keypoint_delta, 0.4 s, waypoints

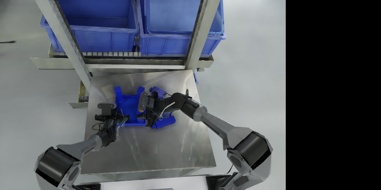R -23 731 325, -68 72 14, -19 2 -98, 30. L -157 818 377, 1 59 81, -100 -1 2, 6. Camera 849, -2 87 49, 100 2 0

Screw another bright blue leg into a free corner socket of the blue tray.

R498503494499501476509500536 L500503498505501499493500499
